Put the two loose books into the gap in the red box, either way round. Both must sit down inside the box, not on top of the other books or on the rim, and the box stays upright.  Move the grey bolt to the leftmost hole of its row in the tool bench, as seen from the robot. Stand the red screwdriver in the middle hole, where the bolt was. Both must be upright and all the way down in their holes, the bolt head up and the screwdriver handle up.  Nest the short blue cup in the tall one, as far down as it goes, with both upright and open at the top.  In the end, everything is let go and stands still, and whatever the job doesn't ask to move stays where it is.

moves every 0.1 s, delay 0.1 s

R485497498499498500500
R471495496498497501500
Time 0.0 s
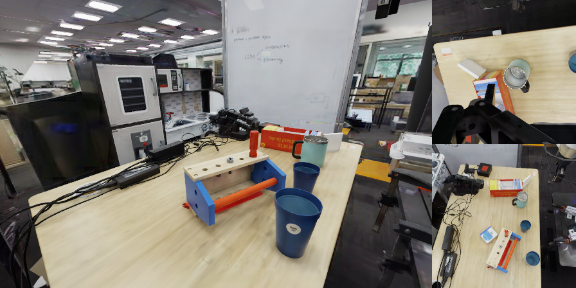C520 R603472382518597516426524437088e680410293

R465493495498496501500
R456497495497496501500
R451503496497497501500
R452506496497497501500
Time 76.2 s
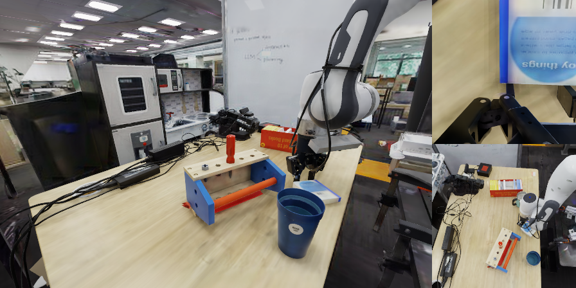C520 R572589385501600500402501480052e605425348

R501496464500508501500
R499497468500508501500
R497496475500507501500
R495496480501506501500
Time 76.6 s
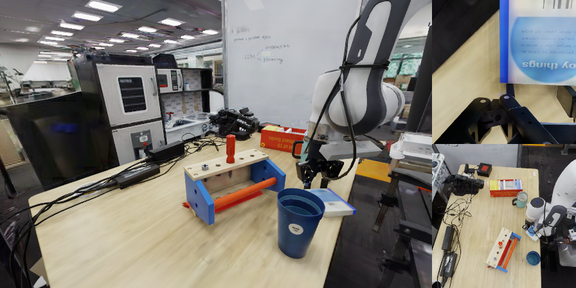C520 R576589372502600500401502489052e605423343

R493497484501504502500
R492497487501504502500
R491498489500503502500
R490498491500503501500
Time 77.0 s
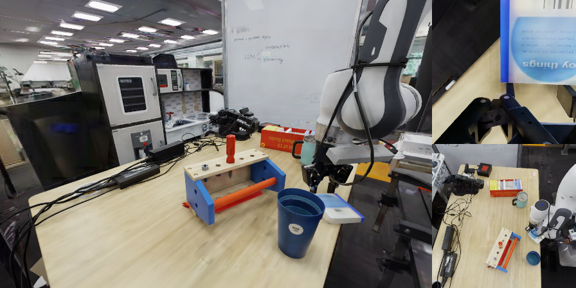C520 R577588368501600500400501493052e605422341

R490498492500503501500
R489498491500503501500
R489498492
R489498494
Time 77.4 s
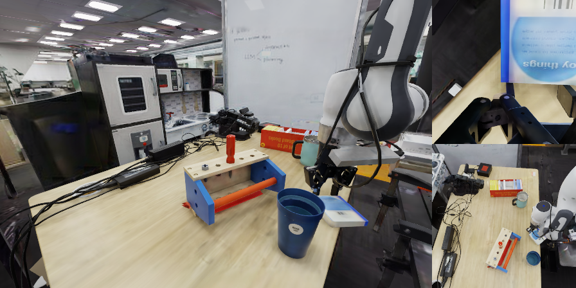C520 R578588365502600500400502496052e605421340

R488498497
R488498499
R488498500
R488498500
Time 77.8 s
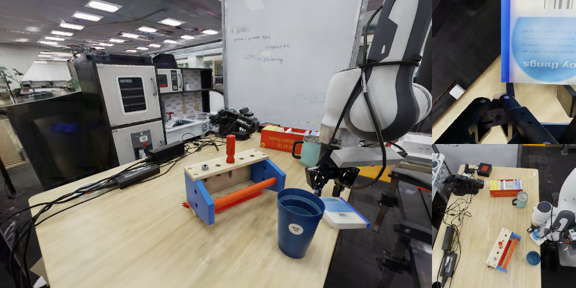C520 R578588364502600500400502496052e605421339

R488499500
R490500501
R492501501
R496502501
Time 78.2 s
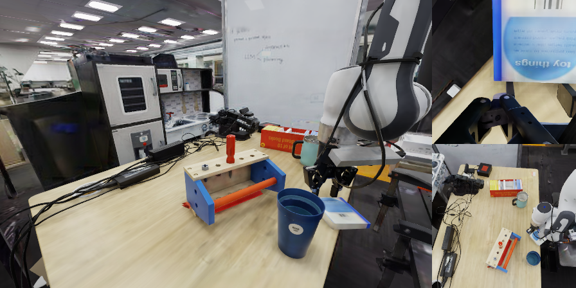C520 R576587364501600501400501496052e605421339

R499502501
R501503500
R501503500
R501503500
R501503500
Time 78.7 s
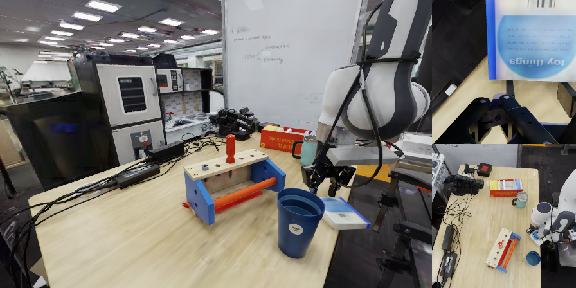C520 R575587364500600501400500497052e605421339

R501503501
R501502501
R501502501
R501501501
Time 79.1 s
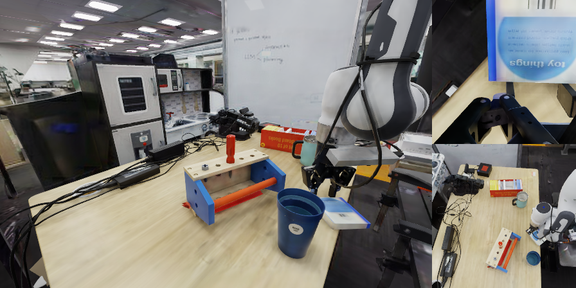C520 R575587364500600500400500497052e605421339

hold
hold
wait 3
R500484501501497500505
R501469501501494499505
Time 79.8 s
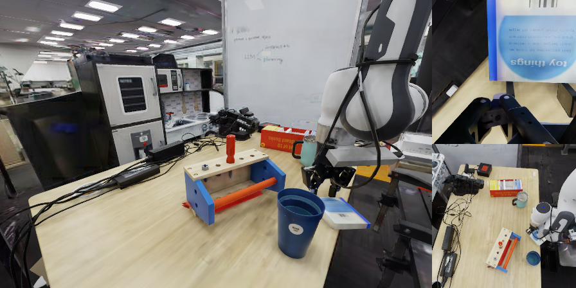C520 R575588364501600500400501497052e605421338

R500465497503488498508
R500464489503483497505
R503469481504481497509
R508475478504480496505
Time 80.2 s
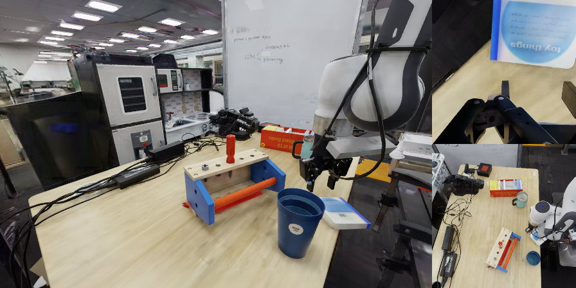C520 R574581366504600504401504486061e608417330

R510479479504480495508
R510480481504480495500
R509481481504480495508
R508482481503480496505
